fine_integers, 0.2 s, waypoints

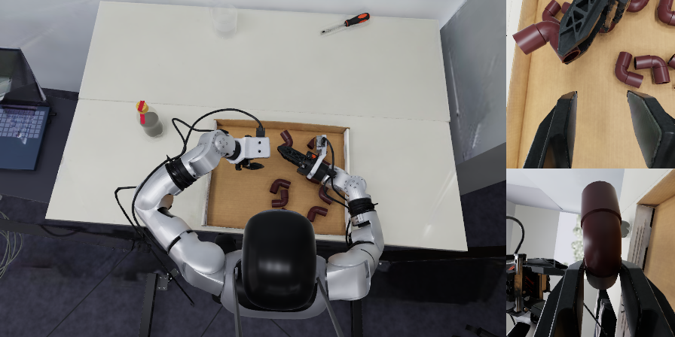R 330 -21 115, 46 89 5, 17 -3 -98, 22. L 291 35 147, 11 -64 -76, -99 -2 -12, 37. Camera -24 53 1003, 32 0 -95, 5 -100 2
32954,-2095,11516,-15256,2333,-5159,2206,29076,3517,14734,18354,-18729,7972,3700

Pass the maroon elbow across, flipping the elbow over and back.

33077,-2166,11655,-15224,2412,-5019,942,29064,3530,14729,18334,-18744,7969,3778
